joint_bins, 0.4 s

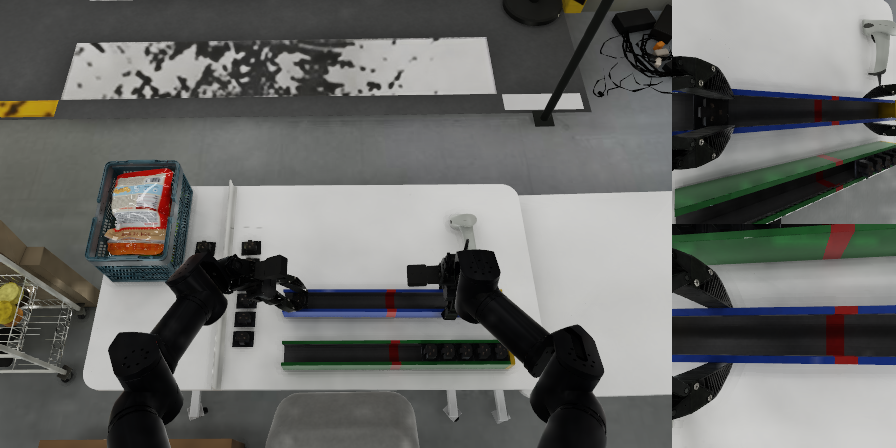R joints -50 -34 71 -66 17 31 64, 487 -278 40, 0 1 -100, 100 -4 0, 62. L joints -56 27 -78 -43 19 -8 -56, 502 97 73, -2 -62 -79, -100 4 -1, 32. Camera 70 6 1362, 45 0 -90, -4 -100 -1

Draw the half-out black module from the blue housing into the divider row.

128 128 128 128 128 128 128 58 130 138 130 144 127 100 123 0
